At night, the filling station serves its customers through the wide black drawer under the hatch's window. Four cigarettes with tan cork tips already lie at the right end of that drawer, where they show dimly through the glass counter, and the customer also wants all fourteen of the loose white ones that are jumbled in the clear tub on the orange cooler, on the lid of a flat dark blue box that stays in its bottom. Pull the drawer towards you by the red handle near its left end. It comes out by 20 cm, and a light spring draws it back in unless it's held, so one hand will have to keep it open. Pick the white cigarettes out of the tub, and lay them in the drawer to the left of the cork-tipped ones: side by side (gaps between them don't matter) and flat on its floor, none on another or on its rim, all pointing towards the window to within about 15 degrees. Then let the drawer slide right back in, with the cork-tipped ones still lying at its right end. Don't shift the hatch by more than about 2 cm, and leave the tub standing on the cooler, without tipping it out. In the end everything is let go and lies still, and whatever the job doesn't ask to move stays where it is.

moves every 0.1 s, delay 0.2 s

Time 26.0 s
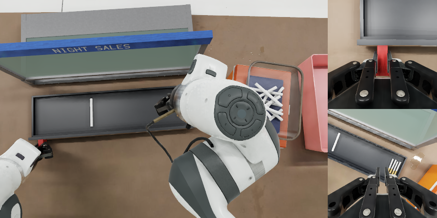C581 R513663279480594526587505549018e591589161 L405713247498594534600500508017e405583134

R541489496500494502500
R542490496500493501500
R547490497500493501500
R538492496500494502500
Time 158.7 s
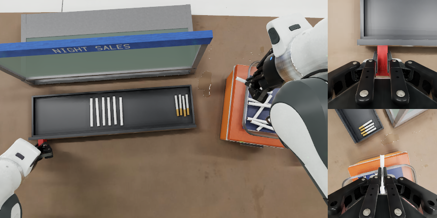C581 R555656285487599504543502590007e599590167 L405713247498594534600499508017e405583134

R468502502501509498493
R466502503501509499493
R459502503501510499493
R469503503501507499493
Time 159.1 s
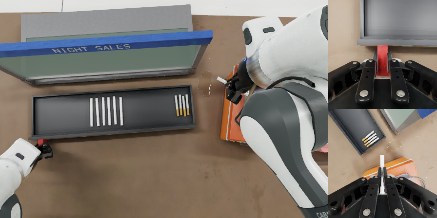C581 R544657284488599506553501585007e596591168 L405713247498594534600499508017e405583134

R467503503501507499493
R465504503501508499493
R459504503501510499493
R467503503501507499493
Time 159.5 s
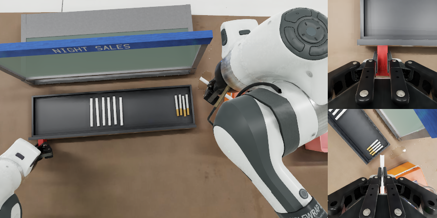C581 R531658283489599507561501579007e592593171 L405713247498594534600499508017e405583134

R465504503501507499493
R464504504501508499493
R459504503501509499493
R467504503501506499493
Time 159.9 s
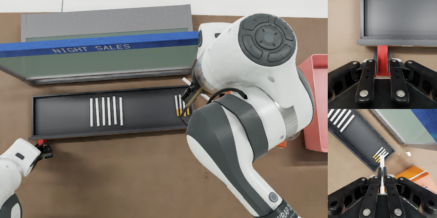C581 R521659283489599508567501574007e588595174 L405713247498594534600499508017e405583134

R466506502500507499493
R465507502500510499493
R460508502500512498493
R469507502500509498493
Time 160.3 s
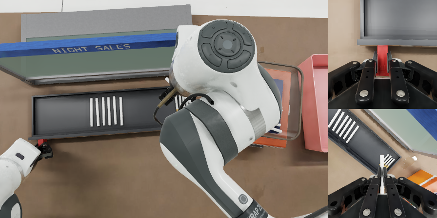C581 R510661283489599509573501568007e583599177 L405713247498594534600499508017e405583134

R467510502500509498493
R466514502500511499493
R463516502500513498493
R472513502500510498493
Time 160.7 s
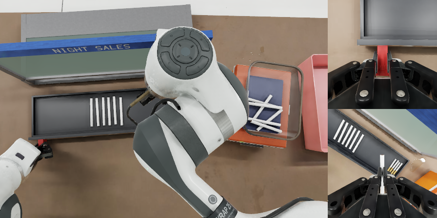C581 R497664282491599510581502558007e577605181 L405713247498594534600499508017e405583134

R472517503501511498493
R472521504501513498493
R470526504501515498493
R476520504501511498493
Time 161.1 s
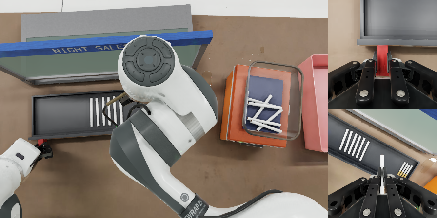C581 R487670281492599510588502547007e571611184 L405713247498594534600499508017e405583134

R478525504502512498493
R481529504502513498493
R480534504502515498493
R484526505502511498493
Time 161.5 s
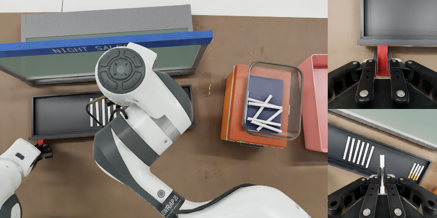C581 R480678281494599511593502537007e566617186 L405713247498594534600499508017e405583134

R486530506503511499493
R488533507503512499493
R490539506503514499493
R493530505503510499493
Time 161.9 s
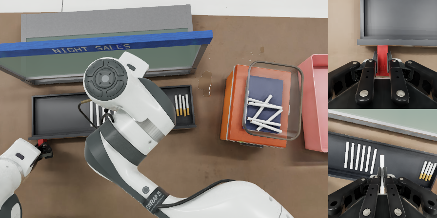C581 R475689281496599511598502522007e561623187 L405713247498594534600499508017e405583134

R495533504503510498493
R498534504503509498493
R500532504502509498493
R502532503502506499493
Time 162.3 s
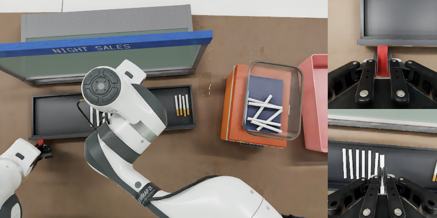C581 R473700281497599512599501511007e559627188 L405713247498594534600499508017e405583134

R503528502502503499493
R504524501
R505515500
R505511498
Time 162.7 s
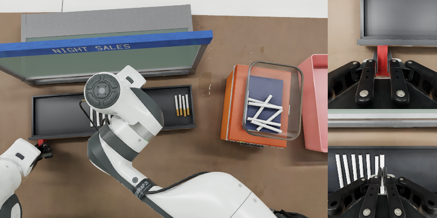C581 R472708281497599512600502507007e558630189 L405713247498594534600499508017e405583134

R505509498
R505509497502500498493
R506507497502500498493
R506506497502500498493
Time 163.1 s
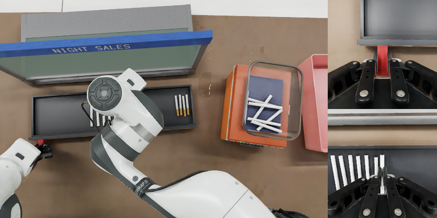C581 R472712281497599512600502507007e558630189 L405713247498594534600499508017e405583134

R506506498503499498493
R506507498503499498493
R507507497502500498493
R507504497502500498493
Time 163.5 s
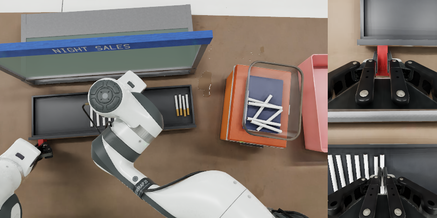C581 R472715280497599512600502507007e558630189 L405713247498594534600499508017e405583134

R507501499502500498493
R507499499502500498493
R507498499502500498493
R507498499502500498493
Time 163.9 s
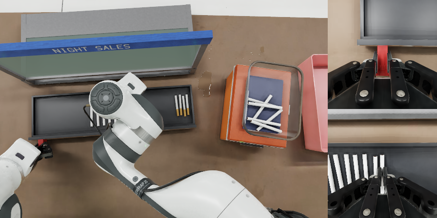C581 R472716280497599512600502507007e558630188 L405713247498594534600499508017e405583134

R507498499502500498493
R506497499
R505496498
R504495498
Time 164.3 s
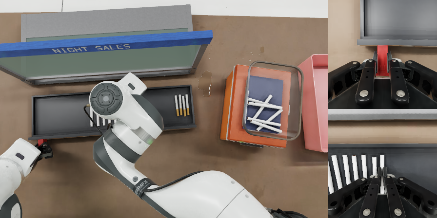C581 R472717280498599513600501507007e558630188 L405713247498594534600499508017e405583134

R503496498
R502498499
hold
R499502500
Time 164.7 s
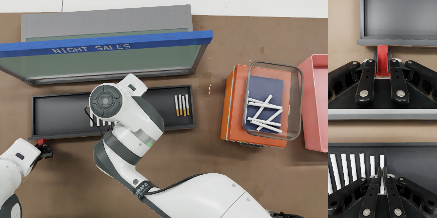C581 R474715279499599513600500507007e558628187 L405713247498594534600499508017e405583134

R498502501
R498502501
R498501501
R498501501
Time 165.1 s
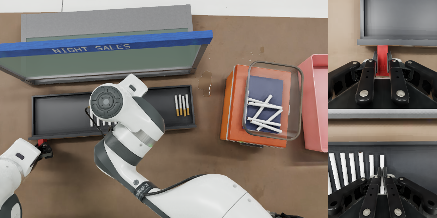C581 R474715279499599513600500507007e558627187 L405713247498594534600499508017e405583134

R498501501
R498501501
R498501501
R498501501500500500514
R498501501500500500507
R498501501500500500507
R498501502
R499501502
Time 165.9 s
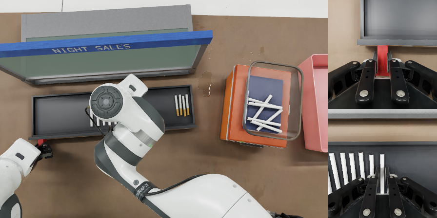C581 R474715279499599513600500507014e558627187 L405713247498594534600499508017e405583134

R499501502
R499501502
R499501501
hold
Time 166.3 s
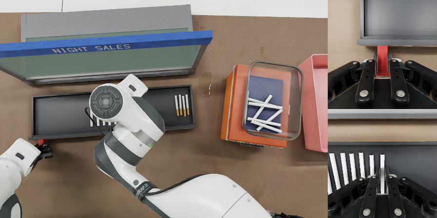C581 R474715279499599514600500507013e558628187 L405713247498594534600499508017e405583134

hold
hold
hold
R500487499
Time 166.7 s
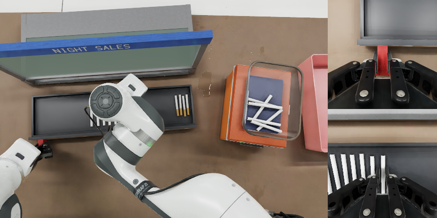C581 R473716280499599514600500507013e558628187 L405713247498594534600499508017e405583134

R501476499
R505465498499492500500
R509459497499485499500
R525452494498478498500
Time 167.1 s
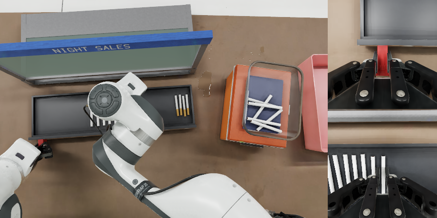C581 R473711281499599514600500509013e559627187 L405713247498594534600499508017e405583134

R540447492497474498500
R555444490496474498500
R566444486495475498500
R572447481495478498500
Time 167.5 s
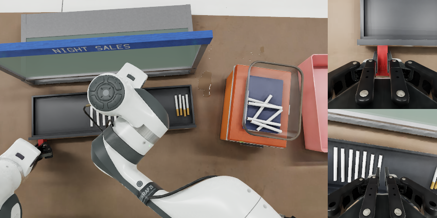C581 R479698283498599514596498528013e563621186 L405713247498594534600499508017e405583134

R573449477495479498500
R572453474495481499500
R571455472495482500500
R570458471495481500500
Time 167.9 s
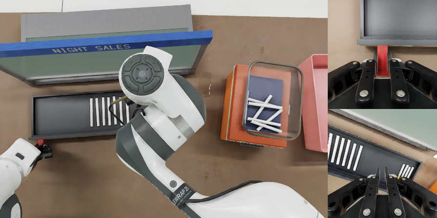C581 R501680284500599512587494549013e575607182 L405713247498594534600499508017e405583134

R570460471494479501500
R563467472494479501505
R556473473494481502505
R549479474495482502500
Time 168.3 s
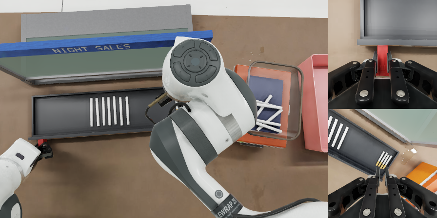C581 R519669283501599510578493562013e584598176 L405713247498594534600499508017e405583134

R534487476495487503500
R533489476495487503500
R536490477495485503500
R542488478495484503500
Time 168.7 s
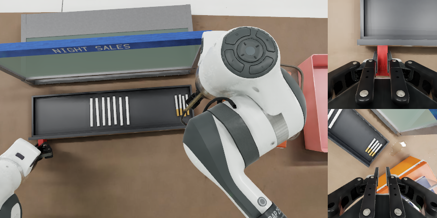C581 R532663281501600508569493572018e590593171 L405713247498594534600499508017e405583134

R535490479496487503500
R538490478496487503500
R539492477496485503500
R544493477496483503500
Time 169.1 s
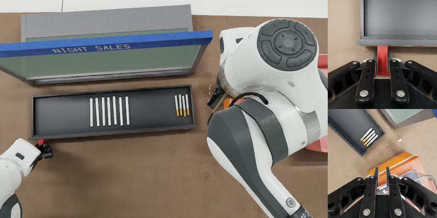C581 R544659280502600506558494582018e594591167 L405713247498594534600499508017e405583134

R536495478496487504500
R538497478496487504500
R539498478496486504500
R544500478496483504500
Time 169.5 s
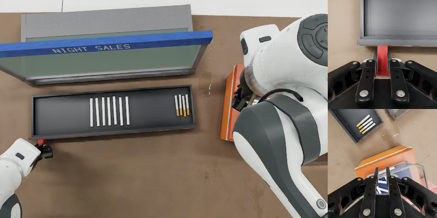C581 R557657280503600504547495588018e597589164 L405713247498594534600499508017e405583134

R534500478496487504500
R535502478497486504500
R533504477497486504500
R533505478497486504500
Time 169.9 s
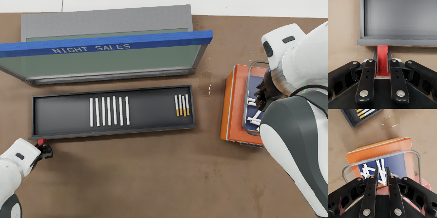C581 R569657279504600503535496594018e600588162 L405713247498594534600499508017e405583134

R531505479497488505500
R522504480498491505500
R516504481498492505500
R512504481499492505500
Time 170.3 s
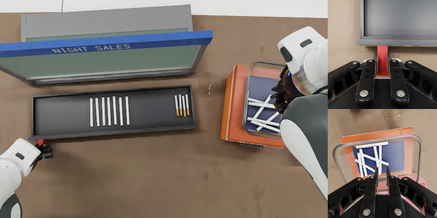C581 R579658278505600501525498597018e601587160 L405713247498594534600499508017e405583134

R510504482499493505500
R510504483499494505500
R509504484499494505500
R508504485500494505500
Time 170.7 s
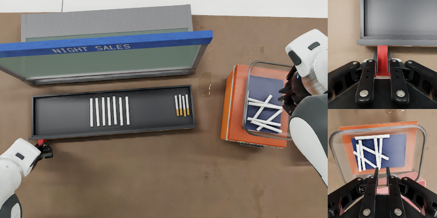C581 R582659277505600500521499598018e602586160 L405713247498594534600499508017e405583134

R508503485500494505500
R508503485500495505500
R505502485500496506500
R503502485500497506500
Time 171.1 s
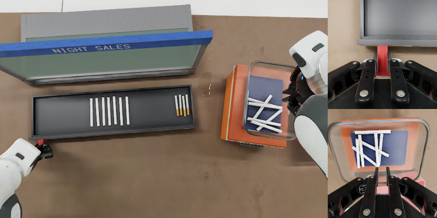C581 R585660277506600499517500598018e603586159 L405713247498594534600499508017e405583134

R500501486500497506500
R498501486500497506500
R497501486501498506500
R499501486500498505500
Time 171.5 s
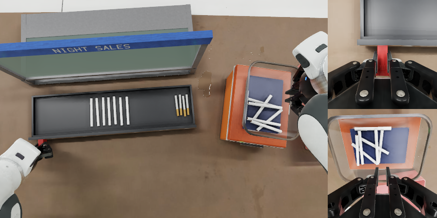C581 R585660276504600499516500599018e603586158 L405713247498594534600499508017e405583134

R500503487
R500505490
R500506495
R499505500
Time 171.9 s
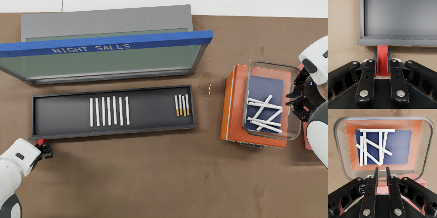C581 R585659273500600500514500599018e604585155 L405713247498594534600499508017e405583134

R499503502
R499501503
R499500504
R499500504
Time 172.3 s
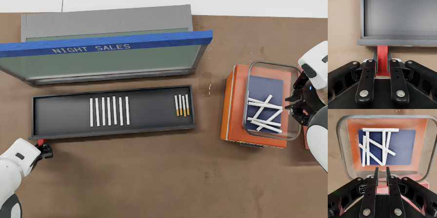C581 R585660272500600499514501599018e604585154 L405713247498594534600499508017e405583134

R499500504
R499500504
R499500504
R499500504
R499500504
R499500503
R499501502
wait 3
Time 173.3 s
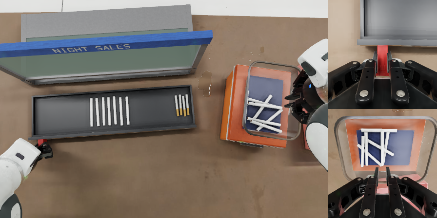C581 R585660273500600499514501599018e604585155 L405713247498594534600499508017e405583134

R500499498
R500499498
R500499498
R500499498
R500499498
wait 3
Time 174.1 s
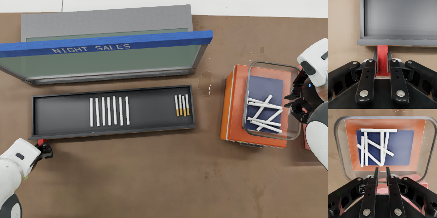C581 R585660273500600499514501599018e604585155 L405713247498594534600499508017e405583134

R500512499
R500524499
R500534499501500499505
R500538500501500500505
R500536501501501500505
R501529500
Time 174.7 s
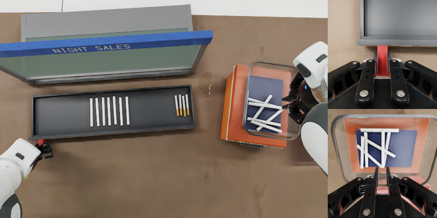C581 R585668273500600498514502599023e604585156 L405713247498594534600499508017e405583134

R501523501
R501519501
R501516501
R501512501
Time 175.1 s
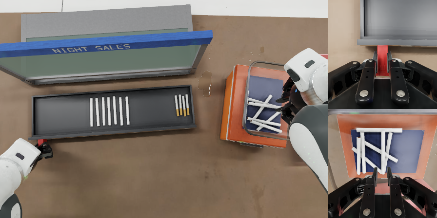C581 R585674273500600498514502599023e603586157 L405713247498594534600499508017e405583134

R501512501
R501513501
R501514501
R501513501
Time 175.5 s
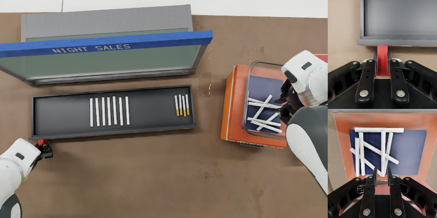C581 R585676273500600498514502599023e603586158 L405713247498594534600499508017e405583134

R501510501
R501508501
R501506501
R501506502
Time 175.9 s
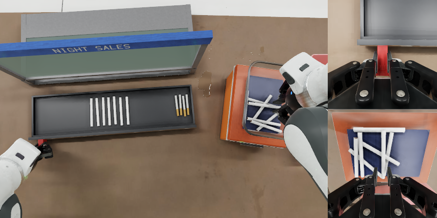C581 R585677273500600498514502599023e603586158 L405713247498594534600499508017e405583134

R501506501
R501504500
R501502500
hold
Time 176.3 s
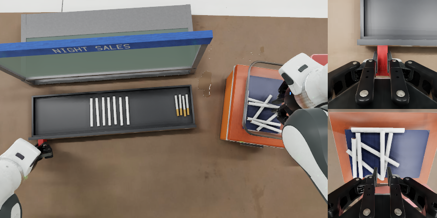C581 R585679273500600499514501599023e603586158 L405713247498594534600499508017e405583134

R501499500500500499476
R501499500500500499476
R501499500500500499477
R501499500500500499492
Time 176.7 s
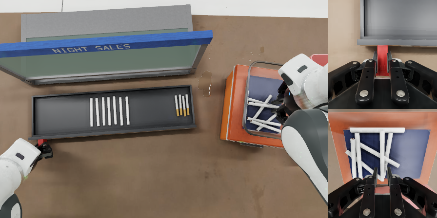C581 R585679273500600499515501599007e603586158 L405713247498594534600499508017e405583134

R501499500500499499493
R501499500500499499493
hold
hold
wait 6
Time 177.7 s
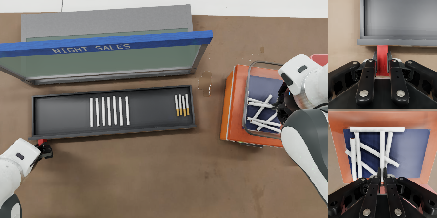C581 R585679273501600499515501599007e603586158 L405713247498594534600499508017e405583134

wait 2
R500488499
R500476499
R498456499500503500493
R496440498500506500493
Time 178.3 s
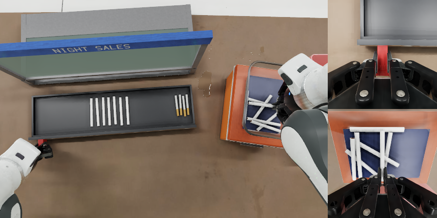C581 R585678273501600499514501599007e603586157 L405713247498594534600499508017e405583134

R483445497501512500493
R469457496501516501493
R464474496500516501493
R457490496499518501493
